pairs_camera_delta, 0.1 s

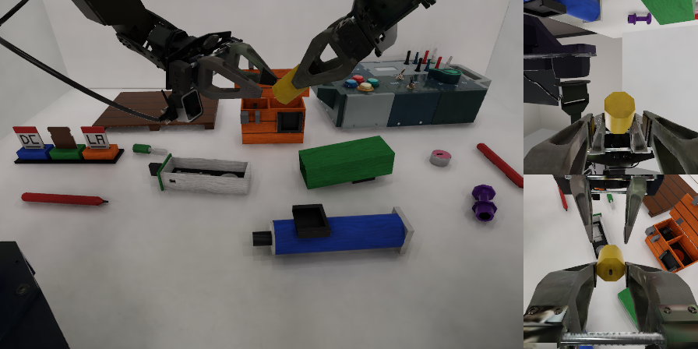R 54 -123 382, -65 38 66, 41 -56 72, 30. L -1 -122 411, 88 44 -17, 42 -55 72, 41. Camera 324, -1 -80 -60

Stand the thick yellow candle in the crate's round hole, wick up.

R: position x=+0 y=+0 z=+0 rotation rx=+0.0 ry=+0.0 rz=-0.1 grip=-12 | L: position x=-19 y=-16 z=+5 rotation rx=+4.0 ry=+1.5 rz=+0.7 grip=+1
